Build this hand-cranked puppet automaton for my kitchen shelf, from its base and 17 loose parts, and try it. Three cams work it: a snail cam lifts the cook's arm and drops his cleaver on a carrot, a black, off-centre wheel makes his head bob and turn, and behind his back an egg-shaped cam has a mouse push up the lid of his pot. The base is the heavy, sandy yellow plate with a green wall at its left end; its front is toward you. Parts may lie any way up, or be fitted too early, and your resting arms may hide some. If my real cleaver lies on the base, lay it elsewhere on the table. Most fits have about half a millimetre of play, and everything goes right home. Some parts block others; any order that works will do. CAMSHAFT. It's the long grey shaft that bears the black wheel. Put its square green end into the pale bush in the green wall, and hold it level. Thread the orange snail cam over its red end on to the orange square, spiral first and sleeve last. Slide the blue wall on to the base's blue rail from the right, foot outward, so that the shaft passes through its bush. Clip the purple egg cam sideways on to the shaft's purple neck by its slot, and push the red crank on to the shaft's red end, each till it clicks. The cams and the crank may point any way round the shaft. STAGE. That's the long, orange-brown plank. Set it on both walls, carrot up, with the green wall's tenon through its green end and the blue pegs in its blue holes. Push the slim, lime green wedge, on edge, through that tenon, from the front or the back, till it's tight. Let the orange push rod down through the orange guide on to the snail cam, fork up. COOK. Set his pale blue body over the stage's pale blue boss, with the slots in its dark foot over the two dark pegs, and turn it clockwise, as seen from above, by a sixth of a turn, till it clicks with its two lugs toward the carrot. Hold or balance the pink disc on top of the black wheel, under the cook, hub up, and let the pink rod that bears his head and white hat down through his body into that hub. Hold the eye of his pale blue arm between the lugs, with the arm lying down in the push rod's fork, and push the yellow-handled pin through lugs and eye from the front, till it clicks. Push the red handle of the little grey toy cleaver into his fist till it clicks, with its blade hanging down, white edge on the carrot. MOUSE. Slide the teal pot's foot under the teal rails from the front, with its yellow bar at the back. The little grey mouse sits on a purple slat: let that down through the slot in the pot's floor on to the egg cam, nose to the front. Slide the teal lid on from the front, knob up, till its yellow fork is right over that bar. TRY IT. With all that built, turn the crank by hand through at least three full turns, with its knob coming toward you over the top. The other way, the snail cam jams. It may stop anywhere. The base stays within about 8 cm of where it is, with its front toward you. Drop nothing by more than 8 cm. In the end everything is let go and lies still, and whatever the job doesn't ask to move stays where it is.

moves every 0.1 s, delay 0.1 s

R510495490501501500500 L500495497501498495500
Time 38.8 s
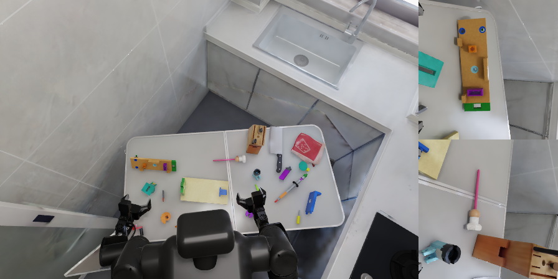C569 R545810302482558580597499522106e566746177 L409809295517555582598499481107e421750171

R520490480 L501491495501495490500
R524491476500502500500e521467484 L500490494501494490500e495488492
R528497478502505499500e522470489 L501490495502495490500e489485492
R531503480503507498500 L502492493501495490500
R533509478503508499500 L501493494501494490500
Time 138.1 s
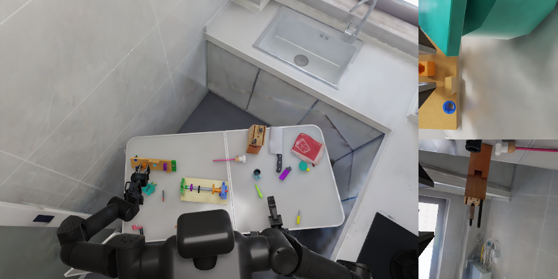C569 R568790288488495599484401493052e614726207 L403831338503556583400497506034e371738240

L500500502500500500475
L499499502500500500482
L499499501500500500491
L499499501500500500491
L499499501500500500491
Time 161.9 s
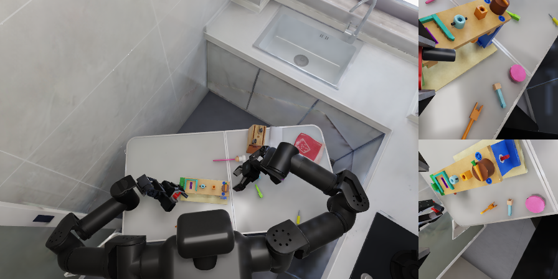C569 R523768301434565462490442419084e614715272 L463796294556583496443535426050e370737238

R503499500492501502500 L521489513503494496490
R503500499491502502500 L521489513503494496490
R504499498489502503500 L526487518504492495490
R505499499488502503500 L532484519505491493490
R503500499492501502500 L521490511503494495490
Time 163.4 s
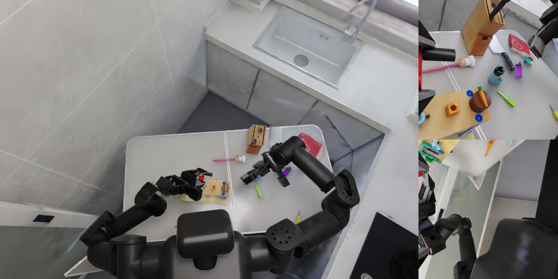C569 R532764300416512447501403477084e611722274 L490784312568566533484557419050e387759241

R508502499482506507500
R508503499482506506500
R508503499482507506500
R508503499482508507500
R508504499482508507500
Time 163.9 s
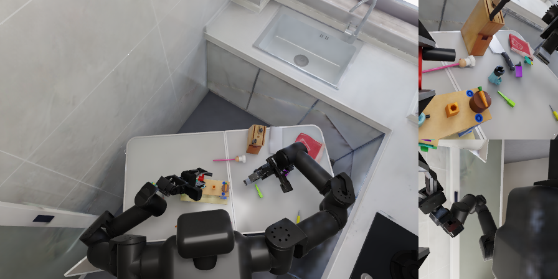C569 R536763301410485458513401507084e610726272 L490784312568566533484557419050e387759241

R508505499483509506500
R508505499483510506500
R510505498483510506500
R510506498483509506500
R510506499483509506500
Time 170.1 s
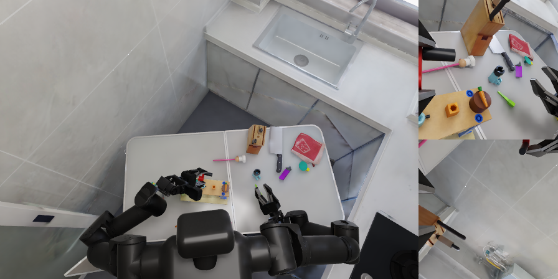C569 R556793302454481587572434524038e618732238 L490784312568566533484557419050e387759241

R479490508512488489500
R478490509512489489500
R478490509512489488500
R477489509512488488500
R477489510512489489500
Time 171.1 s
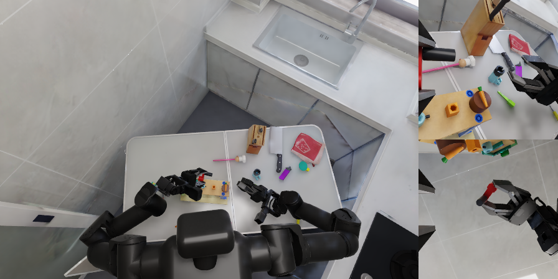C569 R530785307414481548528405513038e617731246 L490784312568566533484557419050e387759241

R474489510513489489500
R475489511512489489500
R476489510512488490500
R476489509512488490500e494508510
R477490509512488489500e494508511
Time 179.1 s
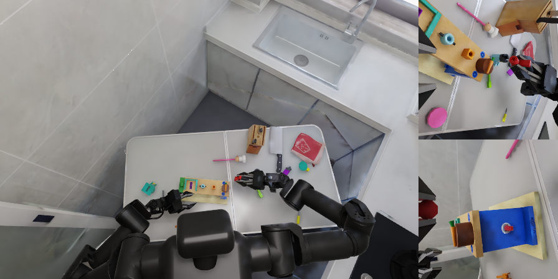C569 R533797309411544511486496401022e621720248 L477794284575563520534488407036e382752211

R512532486504495495490 L502515487490498509500
R510531484502497497490 L502512488491499508500
R502531486 L503511490493499508500
R496534487 L502513490493499509500
R492536486 L502512489493500508500
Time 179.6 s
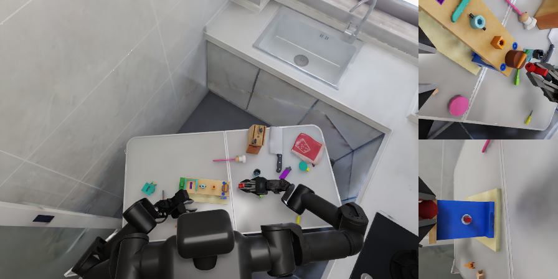C569 R536813303413548508491501400022e619727247 L477802278563577510541479411036e387759217

R496524491e492521492 L502507494496500505500
R487519495e491522493 L502507495497501506500
R478521499 L501510493497502509500e510509524
R471524498 L501510492497503511500e500501538
R482516499 L500506496499502507500
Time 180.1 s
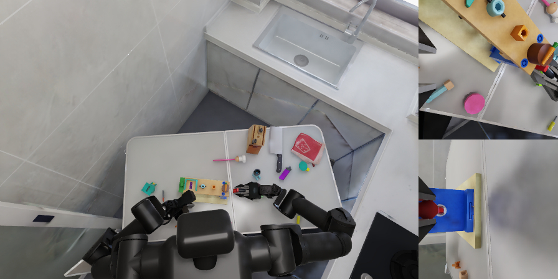C569 R528825300413548508491501400022e614738245 L478807273553585503542477412036e391763228

R493506500 L495511497498502513500e494489556
R500502500 L496516492496503517500e503490568
L494520491494504522500e512488576
L493521490493505525500e519488577
L492521490495506528500e525484578
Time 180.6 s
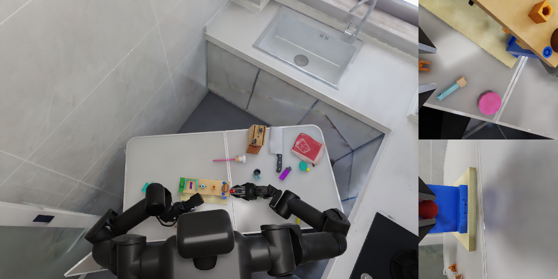C569 R526826300412547508491501400022e612742245 L478813269537593497542480412036e393760249

L489522492496508530500e529480576
L487522493498509530500e533478571
L487521495500510527500e535479559
L490517496501509522500
L494514495501508520500
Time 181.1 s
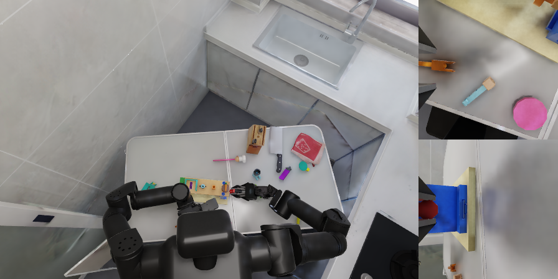C569 R526826300413548509491501400022e612742245 L476821265495599491537493407036e406753275

L496513496500506514500e530486527
L497512498500503507500e518486520
L495509502501502505500
L496507499500502504500
L498507498500501504500
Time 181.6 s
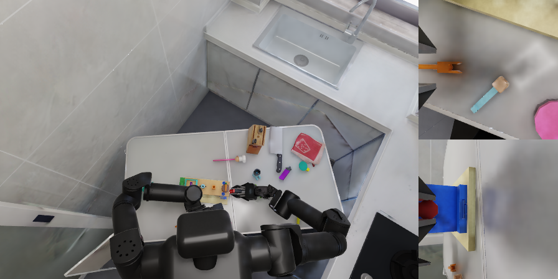C569 R526826300412548508491501400022e612742245 L474826264480598491532498405036e417748285

L498507498500501504500e512487513
L498507498500501503500e514483516
L497503503502502502500
L497501501
hold
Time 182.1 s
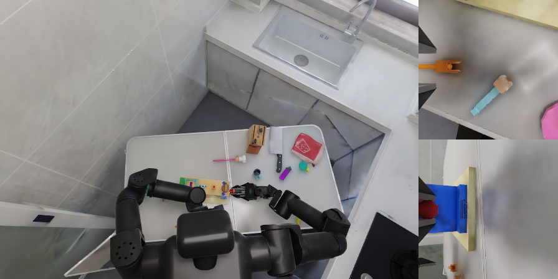C569 R526826300412548508491501400022e612742245 L474828263476597492530500405036e421745289

Le502496503
Le502496503
hold
hold
hold
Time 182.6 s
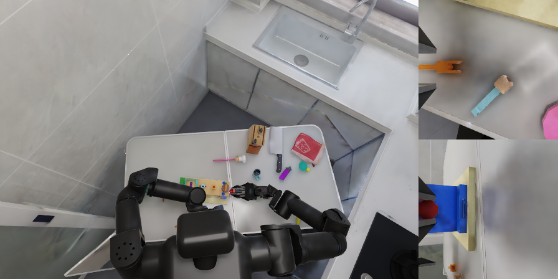C569 R526826300412548508491501400022e612742245 L474828263476597492530500405036e421744290

R499501500501499499490
R497502500
R494501502
R491500502
R494499502
R496499501
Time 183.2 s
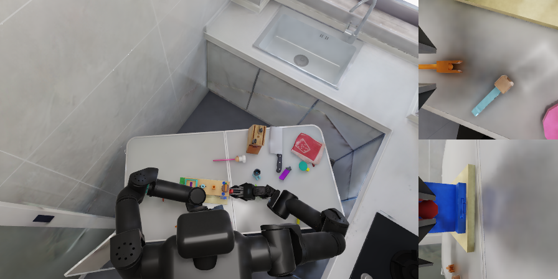C569 R524827300413548508491501400022e611743246 L474828263476597492530500405036e421744290

R496499501
R494499501
R493500501
R493500500
R495500500
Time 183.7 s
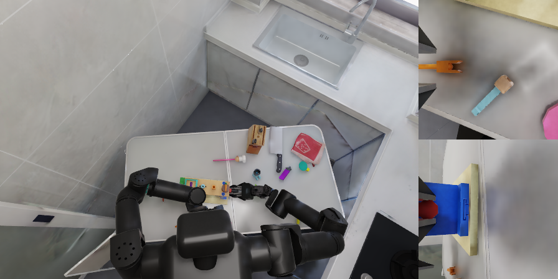C569 R521827301413548508491501400022e611744246 L474828263476597492530500405036e421744290

R495500500
R494500500
R494500500
R495500500
R495501500
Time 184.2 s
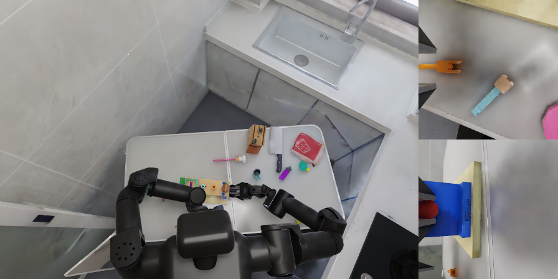C569 R519827301413548508491501400022e610745246 L474828263476597492530500405036e421744290

R494500500
R494500500
R500500500
hold
hold
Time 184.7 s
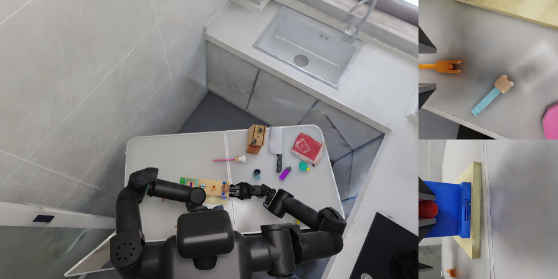C569 R519827301413549508491502400022e610745246 L474828263476597492530500405036e421744290

hold
hold
R499500500500500500514 L497514500
R499500500500500500509 L493527501
R500500500500500500506 L491529498
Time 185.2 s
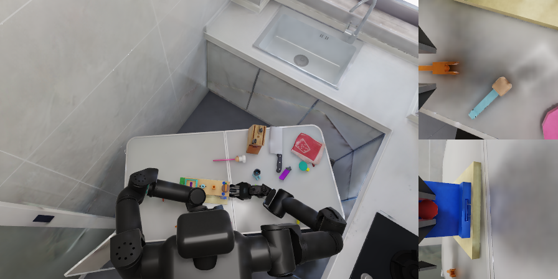C569 R519827301413548508491501400030e610745246 L473833264477597493530500404036e421746289

L491525498
R506497500 L494517498e501506495
R511494499 L496512498
R514493499 L497506499500499501473
R512493500 L499502499500499501473
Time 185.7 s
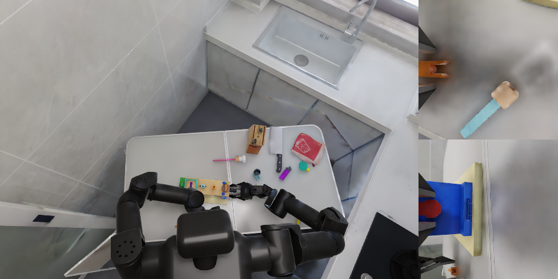C569 R522825301413548508491501400030e611743246 L470841263476597492530500405028e421749286

R510494500 L500501499500500501481
R509495499 L499501499500500500491
R508496499 L499501499500500500491
R507496499 L499501499500500500491
R507496500
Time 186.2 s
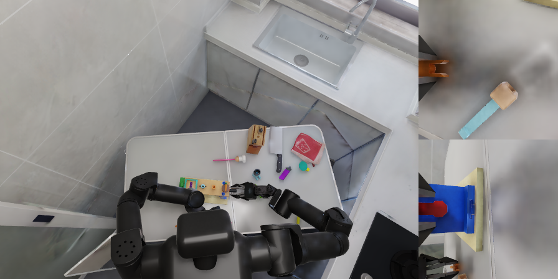C569 R526823300413549508491501400030e613739246 L470841263476597493530501405019e421750286

R507496500
R505497500
R503498500
R501498500
hold
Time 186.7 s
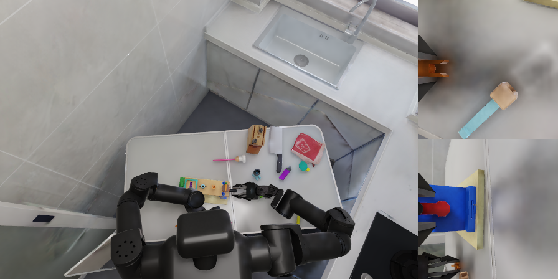C569 R527822300413549508491501400030e615736245 L470841263476597493530501405019e420749286

hold
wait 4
R520486499 L501487502500501493490
R540472498 L504473504501503486490
R552468501 L508463510502504482490
R550468502 L511461513502504480490
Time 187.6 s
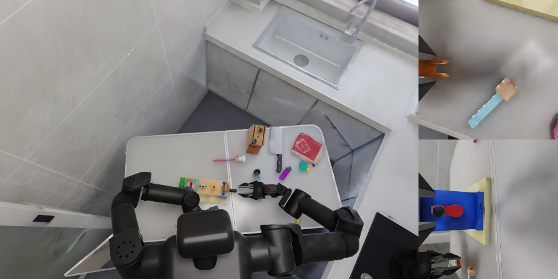C569 R540812300413548508491501400030e619727246 L472833264491599494527497404019e412746285

R541475505499498497500 L511463516502503482490
R533483507498497495500 L511465517502503484490
R522486507499498496500 L510471515502503487490
R515492506498496494500 L510471516502502488490
R508497503496493491500 L512469517502502487490
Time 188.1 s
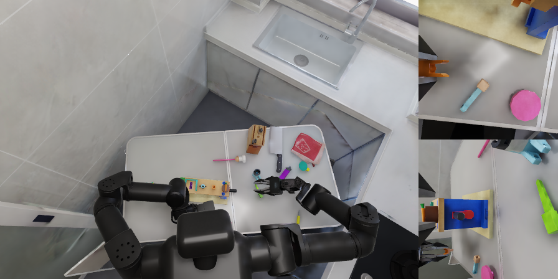C569 R555804302416554502496498400030e623713247 L478818271519598496520492402019e397737282

R504496505496492491500 L512469519502502487490
R504495505496492491500 L512470520502502487490
R505496505496492490500 L513469521503502487490
R504496505497492490500 L513470520503502487490
R502496506497492490500 L514471520502503487490
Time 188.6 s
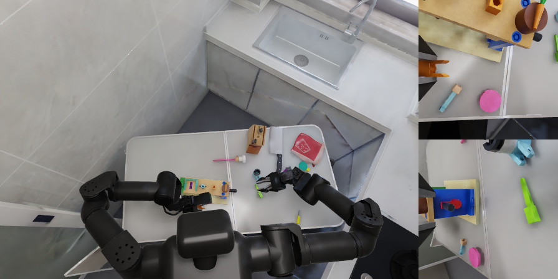C569 R558803303428568485510488401030e622712249 L484803280541591497513491401019e388730279

R502496505497492490500 L514471521502503487490
R501496506497493491500 L513473521502502488490
R502497506497492490500 L513474521502502487490e487497487
R502497507497491489500 L514474523502502485490e487500485
R501496507499493491500 L511480517501501487490
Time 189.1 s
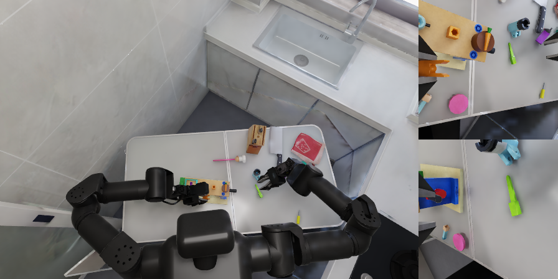C569 R561802304446578469522478405030e621717252 L492789289562578496505491401019e381726274

R501496507499492490500 L511482518501502486490
R504497506497490486500 L515480521502503483490
R501497508497490485500 L513483523502502482490
R501497508498489485500 L512487520501503481490
R500498507499489484500 L509495516501503481490
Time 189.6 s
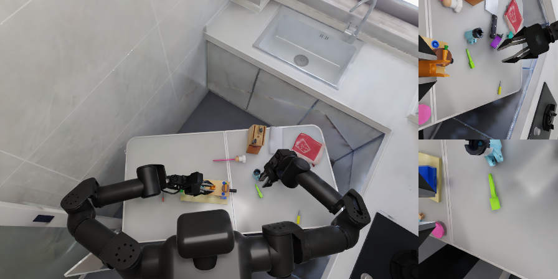C569 R564800306474587458530466411030e617723259 L500779299583555494496495400019e378729269

R500498507500490484500e492485535 L507500514501503482490
R503498509501490483500 L503506509500503482490
R505498511502490481500 L502510506500503481490e509529488
R504498512504490480500 L500510502500501490490e506521491
R505498512506491480500e480463544 L500506501
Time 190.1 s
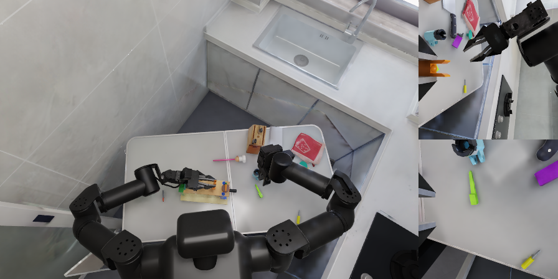C569 R564801309506590457533457416030e611717275 L502780303595529490490499401019e380737265

R506499511510495480500 L501499502
R505500509511498481500
R502503506512503486500
R501504505514507489500
R500505501513512493500e487500513
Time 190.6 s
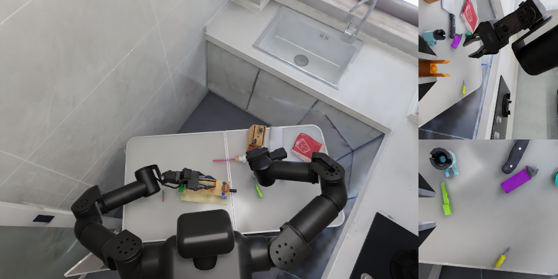C569 R566801313531592475519468407030e602708289 L502780303595529490490500400019e381739264

R498506499512513496500e490504510
R499505500512515497500
R498505499511516499500
R497506497509517500500
R498506496509518501500e493495507
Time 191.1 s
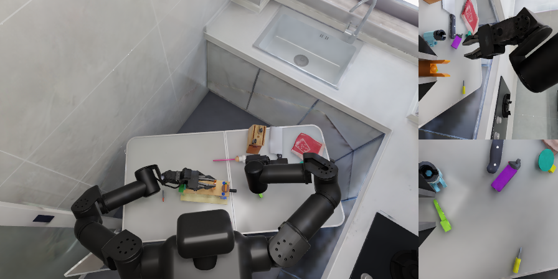C569 R566804312529594484491486401030e599712291 L502780303595529490490499400019e381739264

R498504499509518501500
R498500502512521502500e496486507
R497499502512525503500e502496498
R496499501512528504500
R497500500511529504500
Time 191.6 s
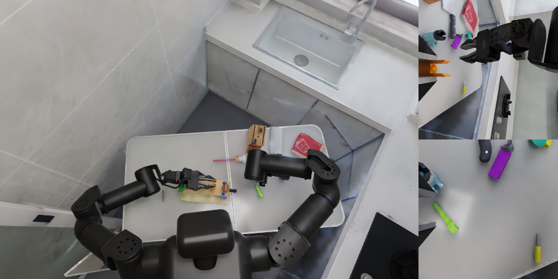C569 R566807310523597489467497406030e600712290 L502780303595529490490499400019e381739264

R499502499509529504500
R501503498508527505500e515490486
R504504499506523504500e515484487
R507503499505519503500
R504504498504519504500
